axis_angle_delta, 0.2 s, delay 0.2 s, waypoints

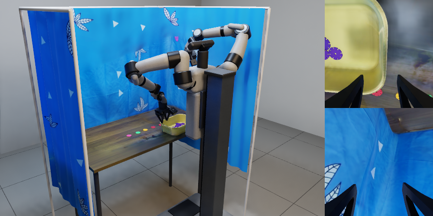R 362 -245 438, 49 -39 -78, 35 91 -24, 59. L 272 36 96, 0 -10 -100, -12 99 -10, 44. Camera -1081 1152 824, 73 -59 -34, -63 -78 0

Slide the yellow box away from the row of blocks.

right position: 0.0 -0.1 0.0; rotation: -0.78 -0.52 -0.35 0.3; gripper: 6.0
left position: -0.5 0.4 0.2; rotation: -0.84 -0.52 0.16 0.9; gripper: 4.6
